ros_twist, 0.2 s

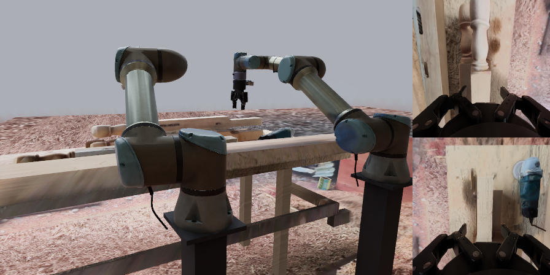R 862 -289 181, 2 0 -100, -100 2 -2, 88. L 874 275 188, 8 -14 -99, 100 -2 9, 87. Camera -649 688 371, 88 -44 -20, -45 -89 0

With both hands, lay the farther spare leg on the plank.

right_twist: {linear: {x: 0.000, y: 0.000, z: 0.000}, angular: {x: 0.00, y: 0.00, z: 0.00}}
right_gripper: {position: 0.088}
left_twist: {linear: {x: 0.008, y: -0.023, z: 0.001}, angular: {x: 0.00, y: 0.00, z: 0.00}}
left_gripper: {position: 0.088}
